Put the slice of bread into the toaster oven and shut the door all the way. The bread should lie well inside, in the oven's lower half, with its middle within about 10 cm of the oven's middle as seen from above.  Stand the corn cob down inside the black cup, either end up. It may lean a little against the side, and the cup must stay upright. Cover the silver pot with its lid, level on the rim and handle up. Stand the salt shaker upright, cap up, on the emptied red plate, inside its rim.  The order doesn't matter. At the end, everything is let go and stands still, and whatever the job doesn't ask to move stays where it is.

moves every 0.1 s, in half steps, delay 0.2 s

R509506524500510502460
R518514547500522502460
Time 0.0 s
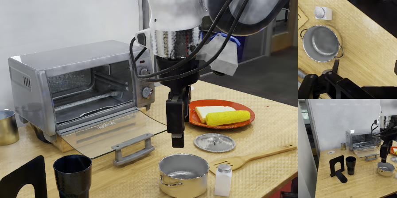C520 R516581419509599511481513403089e622470412

R534526592500542504460
R546538624500556506460
R557544645500566510460
R565544651500570510468
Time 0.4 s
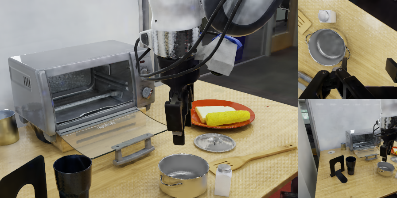C520 R518583426510599509470512405061e622470413

R567542649502572510478
R567540645502572510487
R565540645504572510500
R563542645504572510500
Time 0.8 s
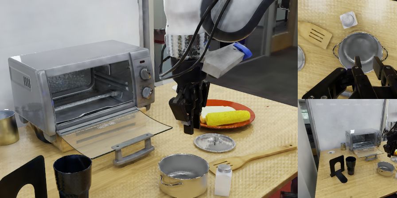C520 R526590450509599505439509422026e622470415

R561544647502574508500
R561548647502574506500
R559550649502572506500
R555552649502572506500
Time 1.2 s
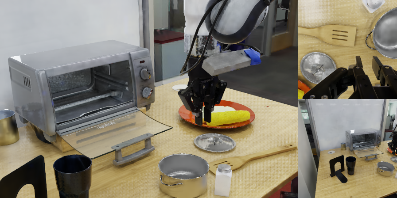C520 R534595470506600502416506446024e621469418

R551550648500570506500
R545548646500570504500
R533540620498558504500
R520532593498546504500
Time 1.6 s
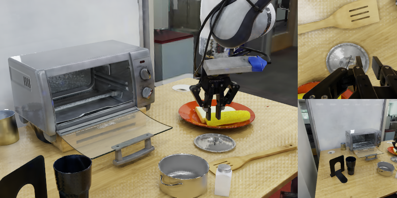C520 R545602495502600501401502484024e615470426

R506520554498530502500
R497510526498518502500
R492504510500510502500
R494500502500508502500
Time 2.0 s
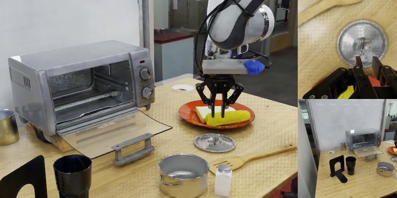C520 R550607509501600500400501504024e610472434

R496500500500506502500
R496500500
hold
hold
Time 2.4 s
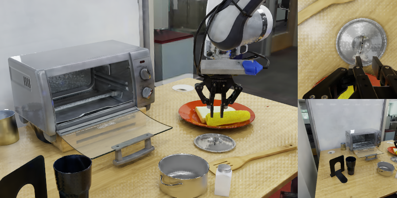C520 R549607510501600500400501507024e609472435

hold
hold
hold
R498528498500508500500
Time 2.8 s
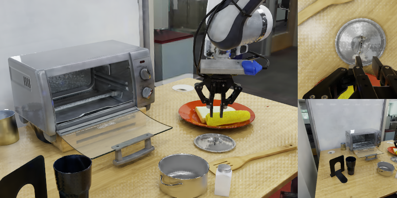C520 R549607510500600500400500508024e609473435

R498554498500516500500
R498582498500518500500
R500600494498516500500
R502592492498510498500
R502574492
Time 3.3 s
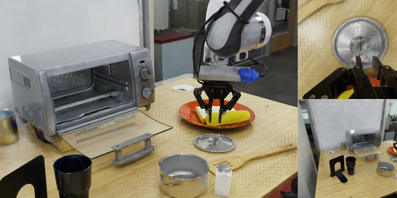C520 R548612511499600501401499514024e607474437

R500552494
R496536496
R496520496
R496508496
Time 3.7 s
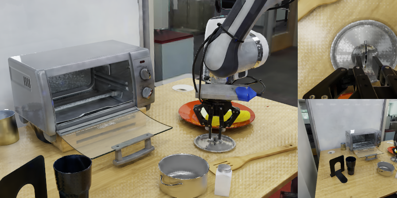C520 R549625510501600500402501519024e599478444

R496506496500498500476
R498506496500498500476
R498506496500498500479
R498504496500498500489
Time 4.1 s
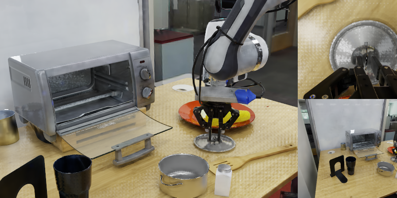C520 R549626510500600500402500519016e599478445

R498502496
R498502496
R500502496
hold
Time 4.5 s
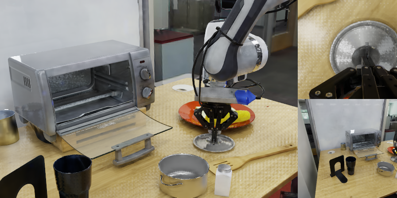C520 R548627510500600500402500519003e598478445

hold
R502502498
R502502498
R499490482
R497480468
R496434464
R500390464
R494350452500496500497
R493326438500492500497
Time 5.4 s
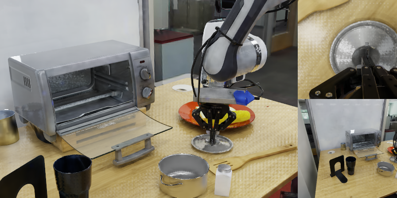C520 R546625508500600500402500517003e600477443

R479352399500480498497
R468390368502470498497
R459432348502462496497
R455460342502458496497
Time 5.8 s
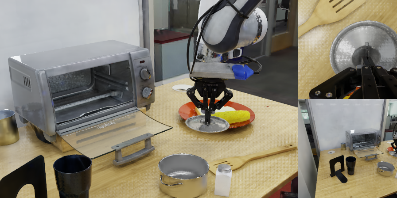C520 R540605499498600499401498510003e610472431

R455472346502456494497
R453476352502458496497
R452482362502458496497
R452488370502460498497
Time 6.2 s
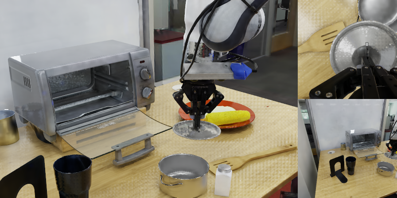C520 R529601474499600499401499487003e615470423

R470508407502472498497
R485524441500482498497
R497522480500492500497
R500514500
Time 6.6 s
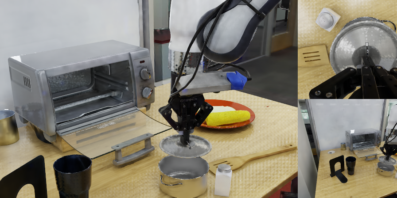C520 R521601454500600500406500467003e614470420

R500502508
R500494510
R500490510
R500490510
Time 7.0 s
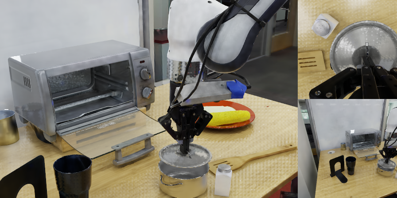C520 R521605451501600499406500465003e612470420

R502490508
R502490508
R502492506
R502494504
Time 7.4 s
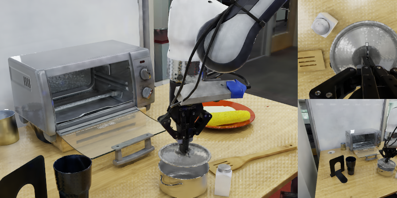C520 R520605452500600500406500465003e612470420

R504498500
R504500498
R504500498
R504502498
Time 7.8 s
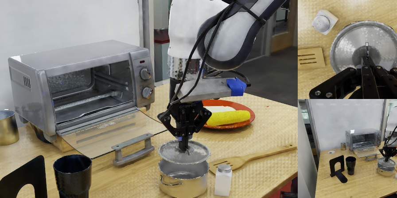C520 R520604453499600500406499465003e613470420

R504502498
R504502498
R504502498
R504502498
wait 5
R496516504
R492532506
R490542508
R488548509
